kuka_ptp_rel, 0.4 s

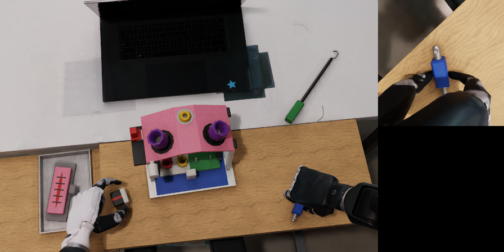R joints -59 -63 95 -5 -36 -7 -2, 362 -252 10, -7 1 -100, 59 81 -3, 19, tips 10 93 161, 10 138 177, -5 100 117, -19 108 113, -38 117 111. L joints -1 -3 10 -31 52 17 -46, 378 149 56, 31 -72 -62, 95 24 20, 47, tips 10 97 159, 11 165 162, 26 112 111, 34 109 111, 57 108 108. Camera 117 6 1117, 37 -1 -93, -3 -100 0

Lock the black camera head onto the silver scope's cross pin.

R: GRIP(0.0)
L: PTP_REL {A1 -0.45, A2 -0.11, A3 3.25, A4 3.11, A5 -3.60, A6 -1.57, A7 -1.61}
L: GRIP(52.7)
